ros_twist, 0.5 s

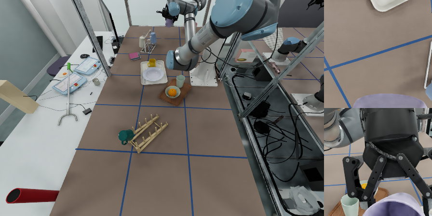R 322 -325 477, 9 86 -51, 99 -11 0, 33. L 353 -254 430, 3 -52 -85, 95 -26 19, 71. Camera 377 1048 914, 2 -57 -82, -100 -3 -1

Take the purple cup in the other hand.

right_twist: {linear: {x: -0.009, y: 0.000, z: 0.000}, angular: {x: 0.00, y: 0.00, z: -0.02}}
right_gripper: {position: 0.033}
left_twist: {linear: {x: -0.001, y: 0.000, z: 0.000}, angular: {x: 0.00, y: 0.16, z: 0.25}}
left_gripper: {position: 0.030}
